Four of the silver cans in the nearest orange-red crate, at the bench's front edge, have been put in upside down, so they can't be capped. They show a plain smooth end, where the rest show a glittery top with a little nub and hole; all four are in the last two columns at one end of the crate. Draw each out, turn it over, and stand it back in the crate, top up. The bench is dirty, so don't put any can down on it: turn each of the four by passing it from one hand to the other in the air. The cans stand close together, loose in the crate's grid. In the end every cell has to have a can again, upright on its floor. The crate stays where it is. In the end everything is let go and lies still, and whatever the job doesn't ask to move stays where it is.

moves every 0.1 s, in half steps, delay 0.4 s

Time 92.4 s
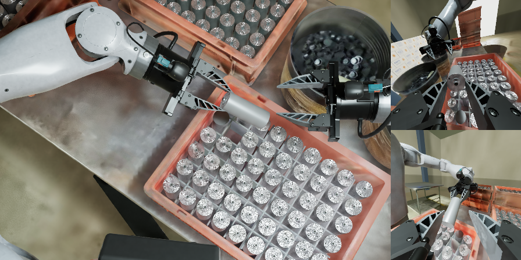C573 R537680321401513507507495600048e607629252 L517688321586539467456522413033e401641298

R512498507506496490500 L508512500516514517490
R510496508504498493500 L511506502513512513490
R508496506504498493500 L508504500513512513490
R510496506504496491500 L507510503516512517490
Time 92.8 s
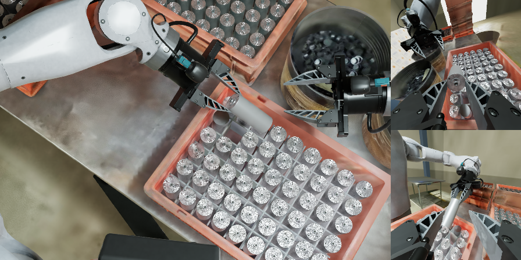C573 R540679321402520505503491600048e607627252 L520690321576554464444526421033e408636303

R510496506504498491500 L508506500514512515490
R508496506506496490500 L506506501514514517490
R508496506506496490500 L504508501519516520490
R508498506506496488500 L506504501521518522490
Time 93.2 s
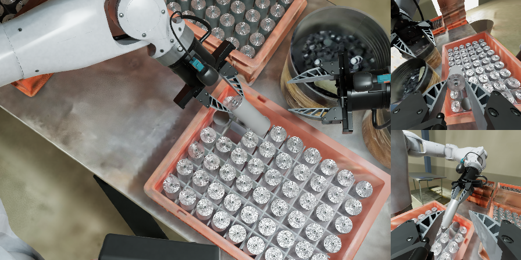C573 R542679322403525503500488599048e607626252 L521692322566565464435527429033e414632305

R505496505507496486500 L504504501522520524490
R505496505507494486500 L504506501522520524490
R503496505506494488500 L504506501522520524490
R505498505506494488500 L502506501522518524490
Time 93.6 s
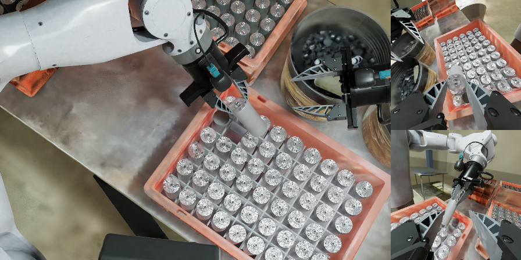C573 R543679323405532502497485599048e606625253 L522693322553578466424526440033e421627308

R507496504507496488500 L502504501522518524490
R505496505507496488500 L502506501522520524490
R503496505506496488500 L502506501521520522490
R505498503505494486500 L500506502521518522490
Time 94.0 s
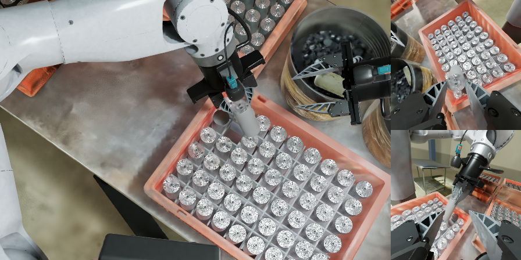C573 R544679324409540500491482598048e606623253 L522695322534590473413520456033e431620309

R505498503505494486500 L500506502521518522490
R503496505506494488500 L502506500517514519490
R503496505507494488500 L500504500513510513490
R505498505507494486500 L499504502511510512490
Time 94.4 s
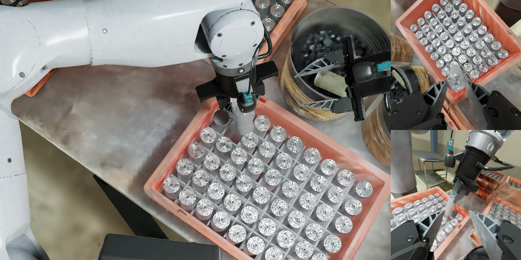C573 R546679324413548499487478597048e605621253 L522696322516597484405511471033e441615308

R503496503504496491500 L498502500506506509490e526476488
Le516480490
L497500507
hold
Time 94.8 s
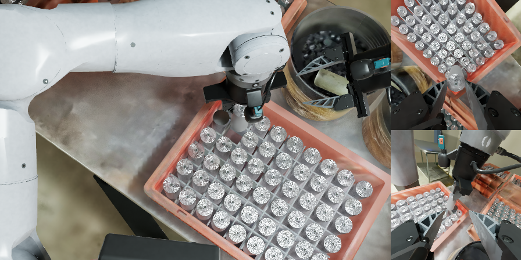C573 R547679325418556498481476595048e605619254 L522697322504600494402502480033e448611307

hold
hold
L500504502
L501510504
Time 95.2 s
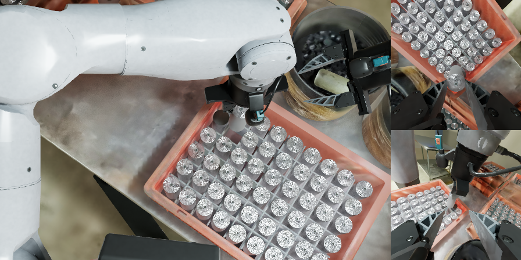C573 R547678326419559497479475595048e604618254 L522697322501600496402500482033e451609306

L500514502
L500514500498500499490
L500516500
L500520502e508500498
L500522500e510498498
L498520500
L498518500
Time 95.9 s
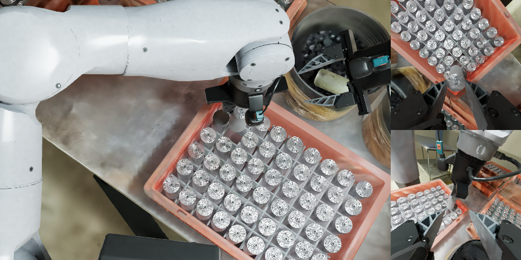C573 R547678326419559497479475595048e604618254 L522700323501600496402500483033e451610306

L498520499
L500522498
L500520498
L500520498
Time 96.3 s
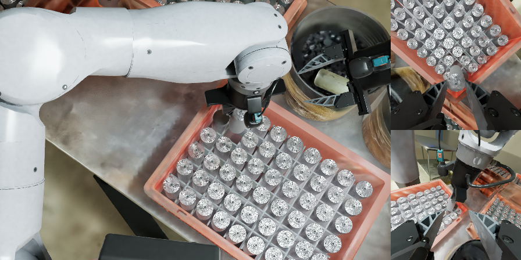C573 R547678326419559497479475595048e604618254 L522703323502600495402501482033e452610306

L500520500
L500520500
L500520500
L500522500
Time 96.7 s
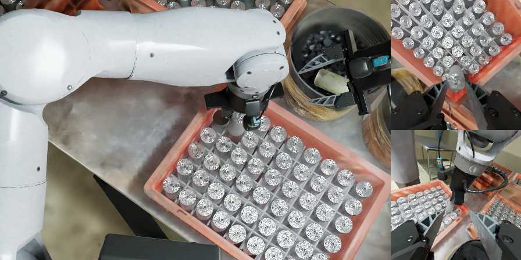C573 R547678326419559497479475595048e604618254 L522707323502600495402501483033e453612307

L498522500
L498522500
L500518500
L500518498
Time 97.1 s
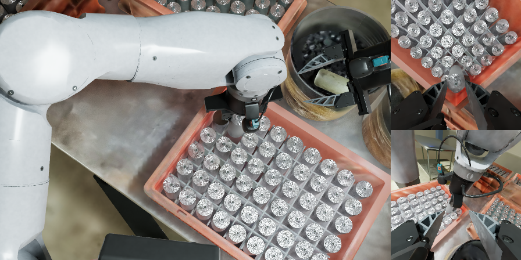C573 R547678326419559497479475595048e604618254 L522711323502600495402501482033e454614307

L500520500
L500522500
L500520500
L500520498
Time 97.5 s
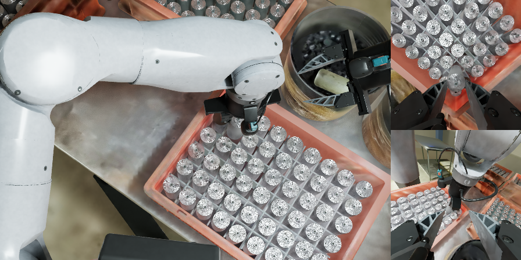C573 R547678326419559497479475595048e604618254 L522715323502600495402501482033e455616308

L498522500
L498522500
L500518500
L500516498
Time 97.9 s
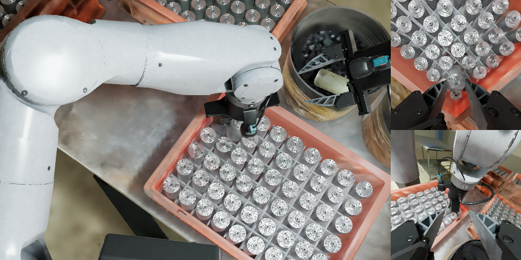C573 R547678326419559497479475595048e604618254 L522719323502600495402501482033e455618308

L500516498
L500516500
L500514500
L500512500
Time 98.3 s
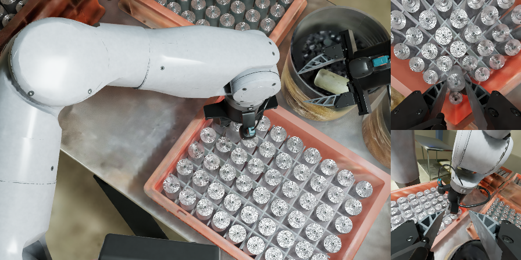C573 R547678326419559497479475595048e604618254 L522722323501600495402501482033e456620308

L500510500
L500510500
L500510500
L500510500
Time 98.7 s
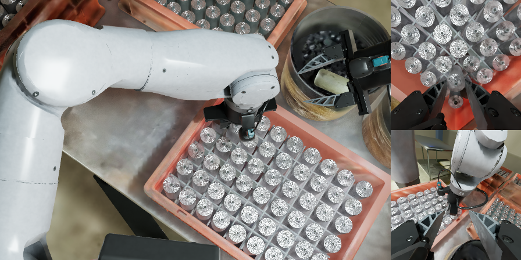C573 R547678326419559497479475595048e604618254 L522725323501600495402501482033e457622309

L500508500
L500508498
L500510500
L500510500
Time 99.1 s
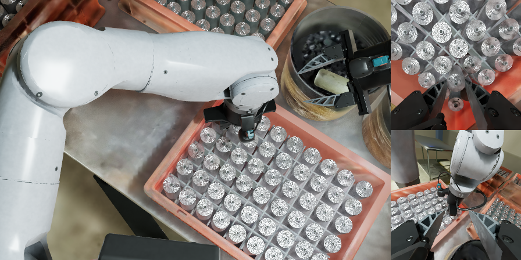C573 R547678326419559497479475595048e604618254 L522727323501600495402501482033e457623309

L500510500
L500510498
L500510500
L500506500
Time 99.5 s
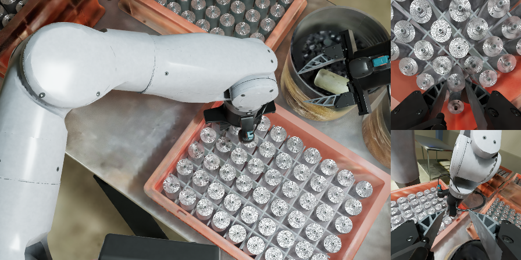C573 R547678326419559497479475595048e604618254 L522728323501600495402501482033e457624309

hold
hold
hold
L498502499500500500514
